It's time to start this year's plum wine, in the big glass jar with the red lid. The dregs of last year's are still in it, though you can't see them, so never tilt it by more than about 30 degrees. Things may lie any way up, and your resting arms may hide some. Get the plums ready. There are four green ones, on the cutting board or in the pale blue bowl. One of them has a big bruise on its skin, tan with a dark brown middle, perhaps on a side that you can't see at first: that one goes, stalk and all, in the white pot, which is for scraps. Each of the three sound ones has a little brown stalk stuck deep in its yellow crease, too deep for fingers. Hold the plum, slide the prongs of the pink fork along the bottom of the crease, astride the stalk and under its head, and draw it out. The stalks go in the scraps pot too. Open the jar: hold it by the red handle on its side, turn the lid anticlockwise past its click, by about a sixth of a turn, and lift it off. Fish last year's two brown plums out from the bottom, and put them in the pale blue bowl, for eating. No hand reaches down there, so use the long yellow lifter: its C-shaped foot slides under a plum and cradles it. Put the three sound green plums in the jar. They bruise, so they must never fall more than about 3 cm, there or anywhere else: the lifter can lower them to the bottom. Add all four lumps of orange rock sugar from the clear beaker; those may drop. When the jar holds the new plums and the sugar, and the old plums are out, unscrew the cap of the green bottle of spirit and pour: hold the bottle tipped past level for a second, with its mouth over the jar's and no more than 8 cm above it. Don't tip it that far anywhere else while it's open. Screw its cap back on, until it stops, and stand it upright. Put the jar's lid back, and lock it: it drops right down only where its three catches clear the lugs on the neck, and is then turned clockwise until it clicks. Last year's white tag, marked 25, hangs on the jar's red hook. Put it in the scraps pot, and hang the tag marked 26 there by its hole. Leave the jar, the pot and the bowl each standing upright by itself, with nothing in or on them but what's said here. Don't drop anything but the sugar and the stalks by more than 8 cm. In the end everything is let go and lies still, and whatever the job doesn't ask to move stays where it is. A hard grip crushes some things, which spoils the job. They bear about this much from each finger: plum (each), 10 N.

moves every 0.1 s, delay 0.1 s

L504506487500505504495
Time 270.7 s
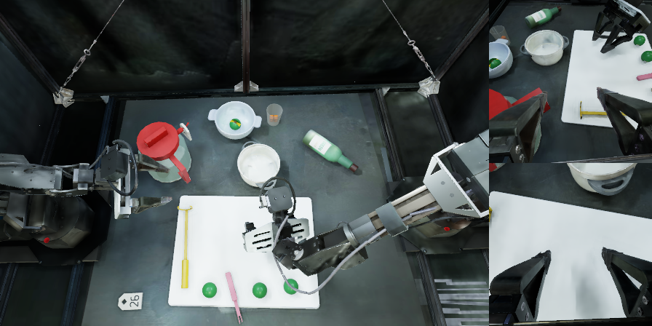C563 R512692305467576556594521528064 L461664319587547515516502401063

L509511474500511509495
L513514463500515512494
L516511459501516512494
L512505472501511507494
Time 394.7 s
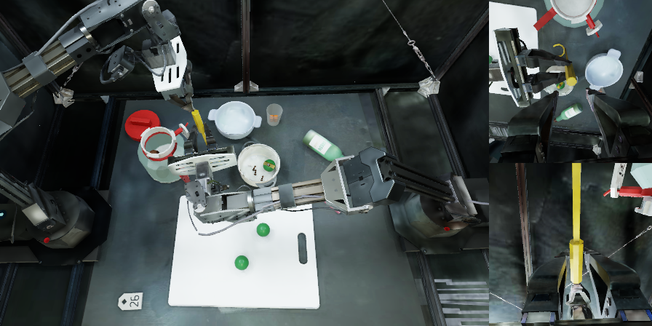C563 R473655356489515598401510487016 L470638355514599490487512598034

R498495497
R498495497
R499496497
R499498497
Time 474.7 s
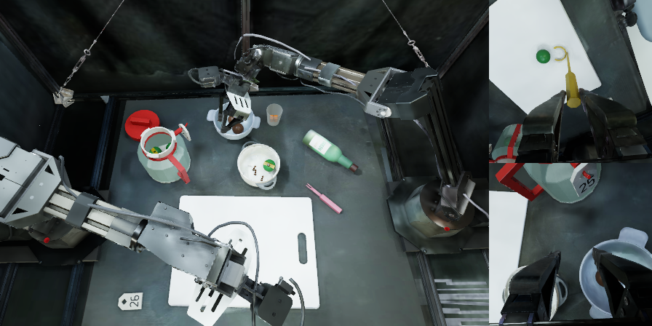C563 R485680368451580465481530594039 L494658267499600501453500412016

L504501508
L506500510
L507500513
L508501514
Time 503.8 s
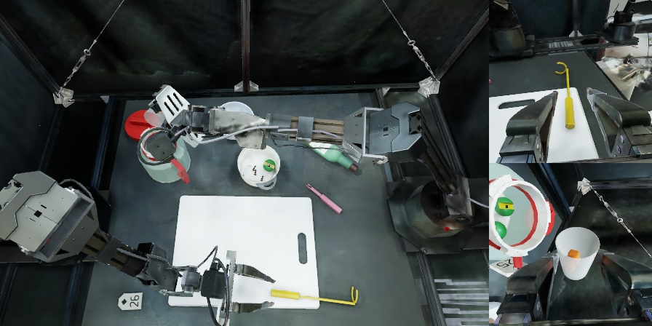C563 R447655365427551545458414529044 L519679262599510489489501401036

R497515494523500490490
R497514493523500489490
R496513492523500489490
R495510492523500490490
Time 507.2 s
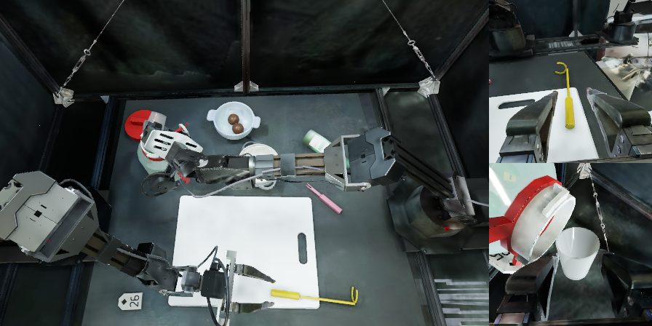C563 R444660359434537566443419489044 L519679262599510489489501401036

R506493511477501509490
R506492510477501509490
R506491509477501509490
R508489508476500509490
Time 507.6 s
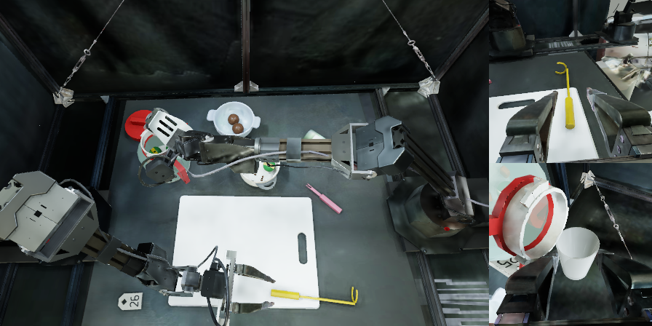C563 R445660362431548555450414512044 L519679262599510489489501401036

R510487507476500509490
R519483506476501509490
R526479504476501509490
R535478502479500508490
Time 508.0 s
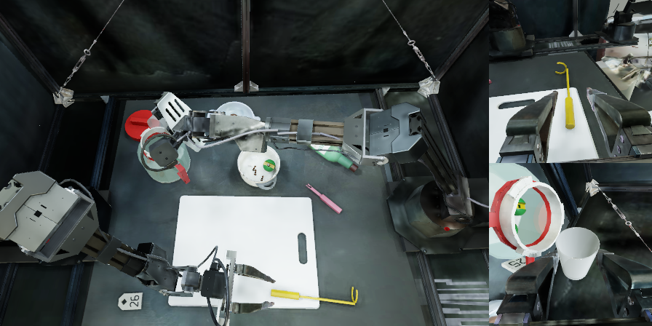C563 R449658363427556540455417534044 L519679262599510489489501401036

R540479502481500507490
R539482502483500507490
R541487503483500506490
R543491504482500505490
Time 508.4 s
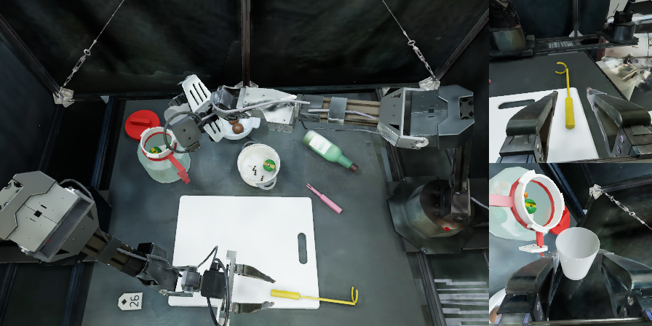C563 R461653363424559526458423548044 L519679262599510489489501401036

R534493505485502505490
R534495507485503505490
R538499506485502505490
R531500505487502504490
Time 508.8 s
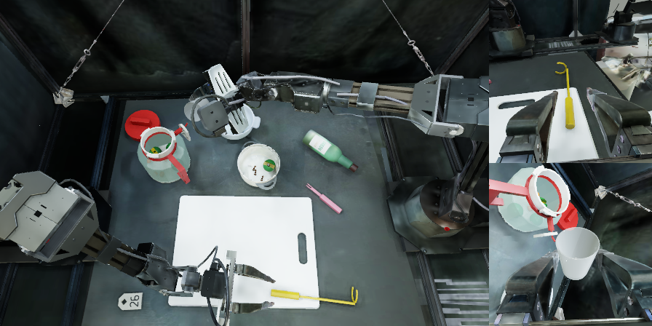C563 R473651364421559516459430558044 L519679262599510489489501401036

R533502509485503504490
R537506508484501503490
R535506508485502503490
R537508511484503504490
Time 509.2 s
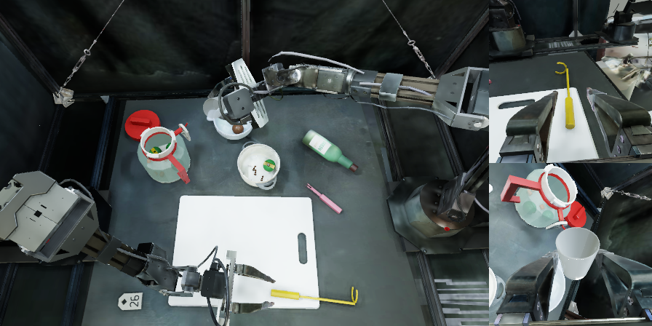C563 R484651366419558506460437566044 L519679262599510489489501401036

R538512510484502504490
R534513509485502503490
R534516511484502503490
R535518511483501503490
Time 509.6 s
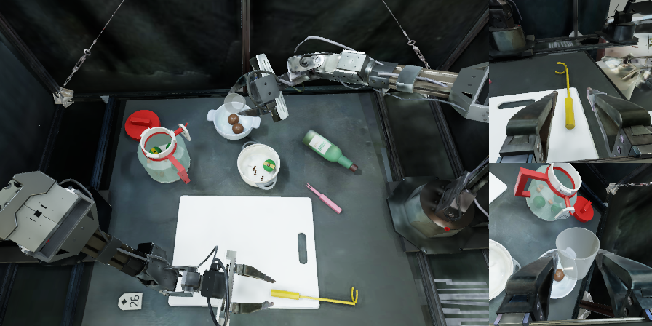C563 R495654370417556498461445574044 L519679262599510489489501401036

R532518510484501503490
R532520513484502503490
R532524513482501503490
R530527513482501503490
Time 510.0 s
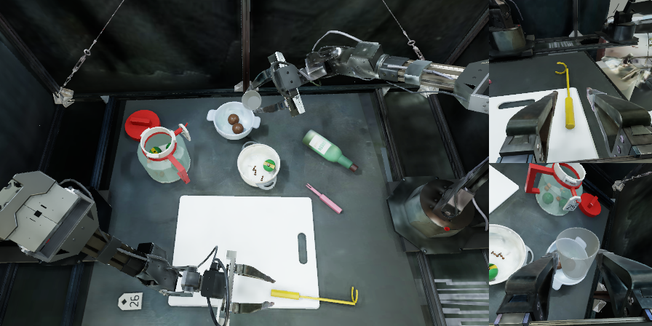C563 R505658374416552488461455581044 L519679262599510489489501401036

R529532515481501503490
R527535515480501503490
R525535514481500503490
R522536515481501503490
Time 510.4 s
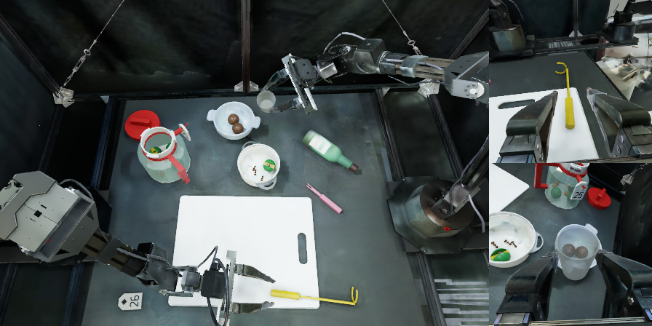C563 R514668379415547477460470586044 L519679262599510489489501401036

R518537517480500504490
R513532517482501504490
R509531517483501504490
R504530515485501504490
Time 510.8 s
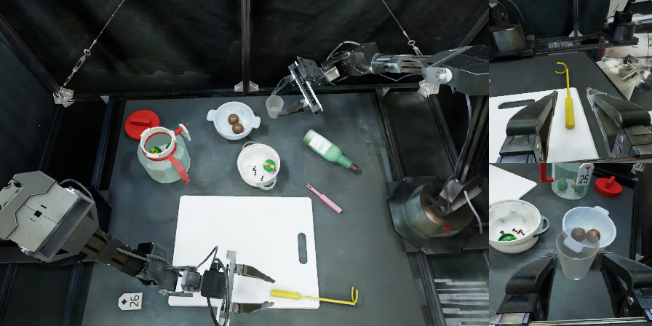C563 R520680383414539466458486590044 L519679262599510489489501401036

R503528514486501504490
R502520511489501503490
R502516507492502502490
R501515506494503502490
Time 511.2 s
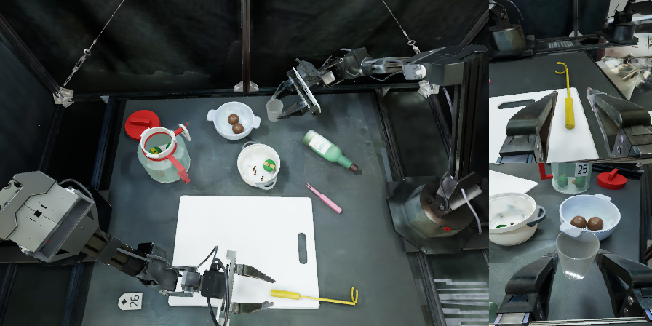C563 R520688387414533460457496590044 L519679262599510489489501401036

R501514505495503502490
R502511505496503502490
R502509504497502501490
R502508504498503501490
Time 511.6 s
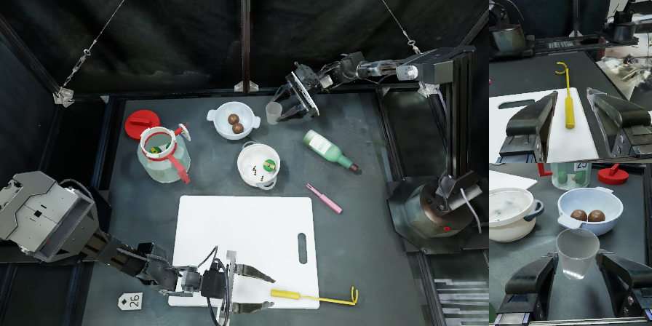C563 R520693387414531459457499590044 L519679262599510489489501401036

R502509503498503501490
R502510503497503501490
R502510503497503501490
R502508503497502501490
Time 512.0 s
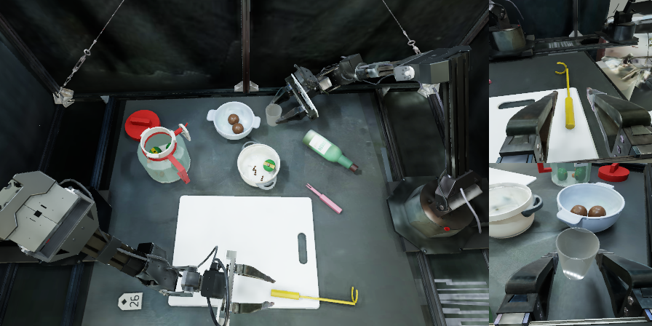C563 R520695387414531459457499590044 L519679262599510489489501401036

R502504504498503501490
R502503503498503501490
R502502503498503501520
R502501503498503501520
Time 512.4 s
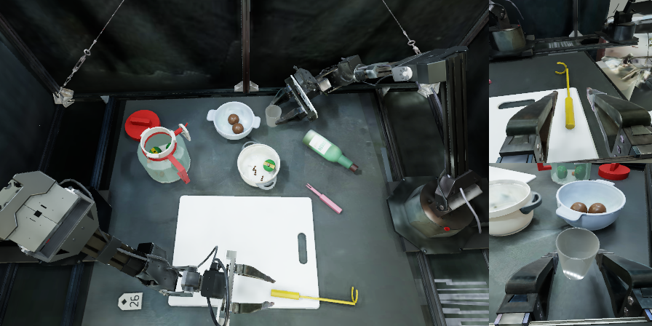C563 R520696387414531459457498590045 L519679262599510489489501401036

R502501503498503501517
R502502501498502500500
R503503500
R502503498
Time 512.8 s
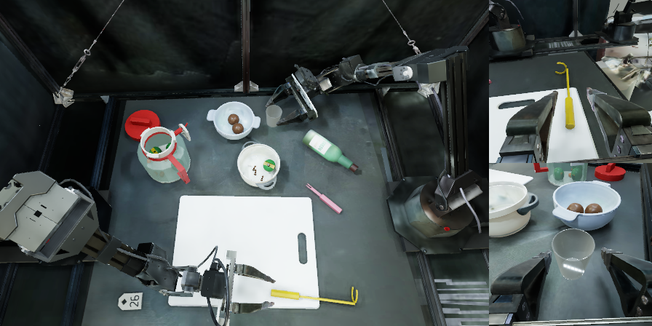C563 R520696389413530461459499591062 L519679262599510489489501401036

R501502499
hold
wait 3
R510492503
R519483507
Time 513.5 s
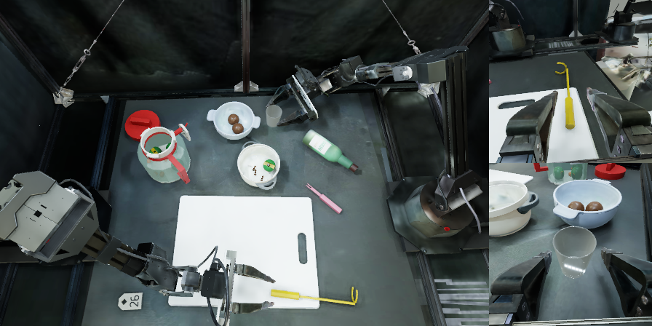C563 R521697388413530461459500591062 L519679262599510489489501401036

R523471506503497500500
R521463504507494500500
R510464492512489498500
R502468484516485497500
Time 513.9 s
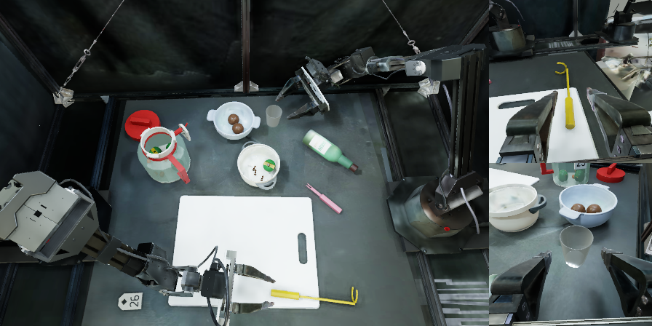C563 R528690390415532459455497589062 L519679262599510489489501401036

R497471479517483497500
R495473477518482497500
R495474478519482498500
R496474480520482498500
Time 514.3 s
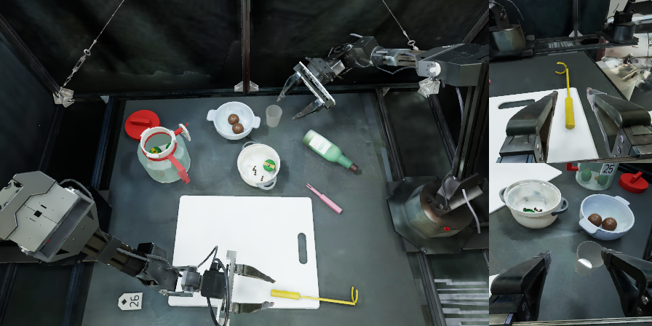C563 R529682383425544450439485578062 L519679262599510489489501401036

R498475481520483498500
R499476481519483498500
R500479481519483497500
R502481481519483497500
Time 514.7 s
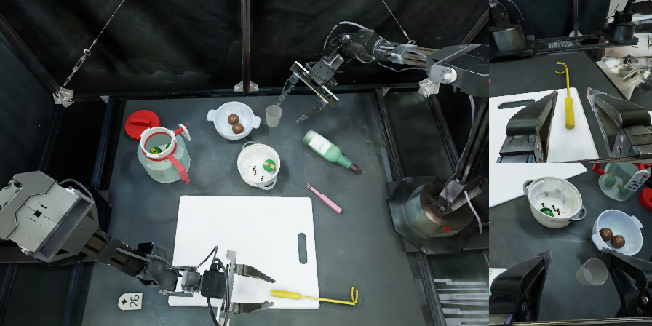C563 R529676376437557447425473560062 L519679262599510489489501401036

R503482481519482497500
R505485481518482497500
R507488481518483497500
R508490481518483497500
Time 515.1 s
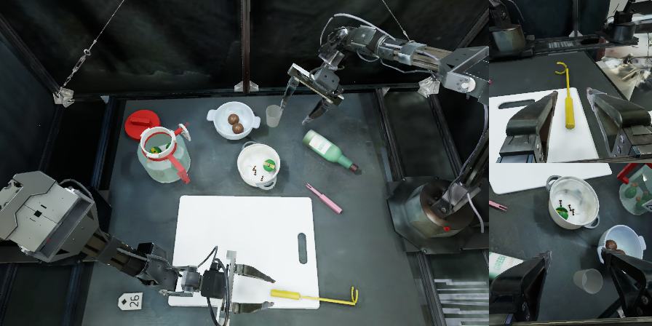C563 R531671370450570449414465536062 L519679262599510489489501401036

R509493482518483497500
R510495483517483496500
R511497485517483496500
R512498486518483497500
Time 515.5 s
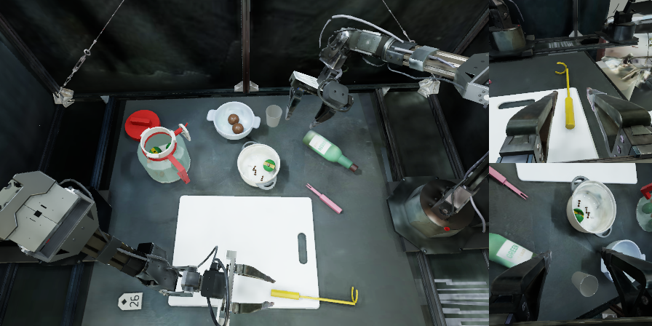C563 R535669364463582456407464511062 L519679262599510489489501401036

R513500487518483497500
R514503489518484496500
R514505490517484496500
R515506491517483496500
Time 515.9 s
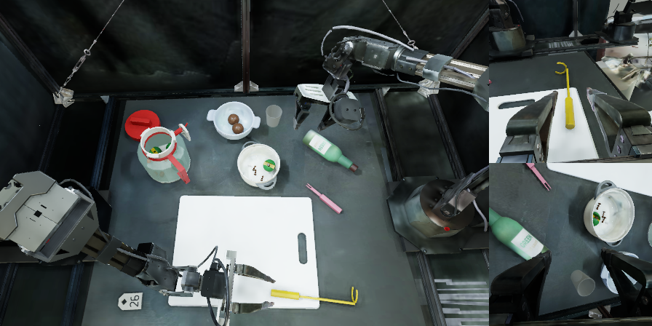C563 R540670359474591468407468485062 L519679262599510489489501401036

R515508493517483496500
R516509495518483496500
R516511497518483496500
R516513498518483496500
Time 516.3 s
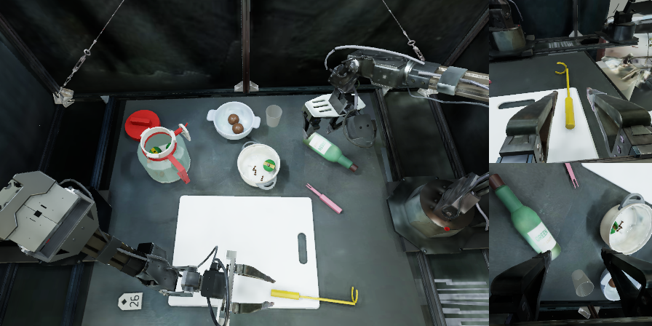C563 R546672357483597483411477462062 L519679262599510489489501401036

R516514500518482496500
R516516501517482496500
R515516503516483496500
R513515504515485497500
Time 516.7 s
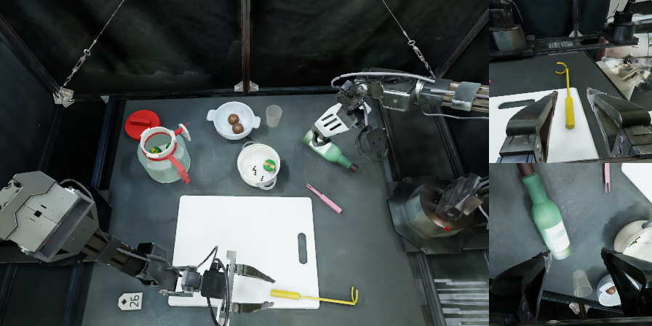C563 R552677356488599500420490441062 L519679262599510489489501401036

R510513504512488497500
R508511504510490497500
R506510503508491498500
R504508503507492498500
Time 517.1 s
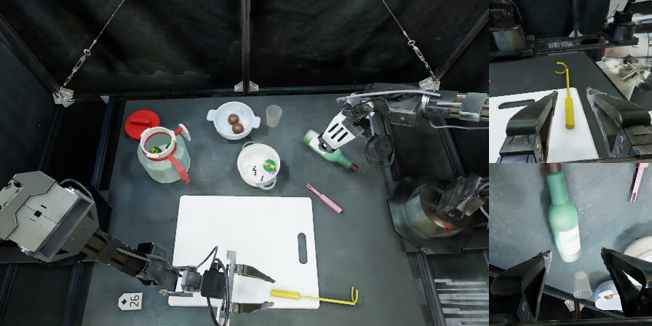C563 R556681357490599512427501432062 L519679262599510489489501401036

R503508503506493498500
R503508503506493498500
R504508503505493498500
R503506502504494498500
